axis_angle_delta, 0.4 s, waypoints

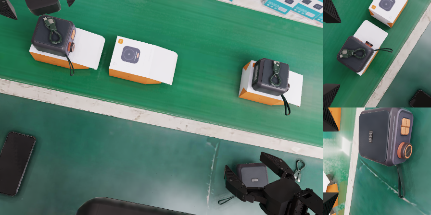R 253 -268 92, 55 44 -71, -48 86 16, 108. L 468 266 211, 0 0 -100, -52 85 0, 108. Camera 159 35 845, 23 -10 -97, 19 -97 15

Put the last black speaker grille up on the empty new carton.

right position: -8.1 -7.8 0.6; rotation: -0.73 0.29 0.62 21.7; gripper: 10.8
left position: 0.0 0.0 0.0; gripper: 10.7
